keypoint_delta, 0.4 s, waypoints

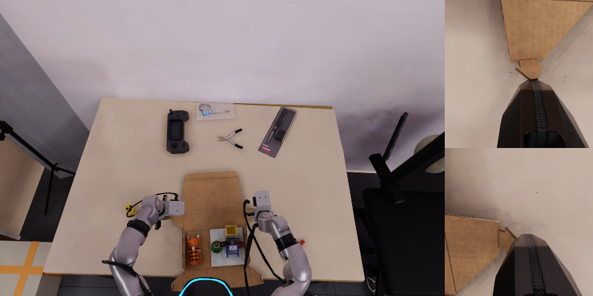R 161 1056 307, -2 87 49, 100 -2 7, 0. L -192 1057 281, 16 99 1, 8 0 -100, 0. Camera 1098, 1 87 48, 100 -2 0

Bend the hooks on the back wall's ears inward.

R484496496492500500492500500 L515496501502500498502500498
